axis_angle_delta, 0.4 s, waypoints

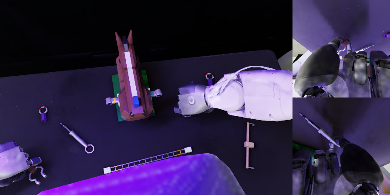R 467 -170 44, 33 -12 -94, -35 -94 0, 11, tips -44 -82 191, -42 -103 196, -27 -77 97, -7 -80 92, 12 -87 82. L 334 344 49, 11 -2 -99, 70 -71 9, 13, tips -44 81 186, -43 108 192, -27 81 96, -7 82 90, 12 88 79. Camera 173 13 798, 42 -6 -91, -13 -99 0

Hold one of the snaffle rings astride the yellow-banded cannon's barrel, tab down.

right position: 0.0 0.0 0.0; gripper: 0.2; thumb: 0.0 0.0 0.0; index: 0.0 0.0 0.0
left position: 4.6 -8.2 0.7; rotation: -0.79 0.37 0.48 27.0; gripper: 0.0; middle: 0.0 0.0 0.0
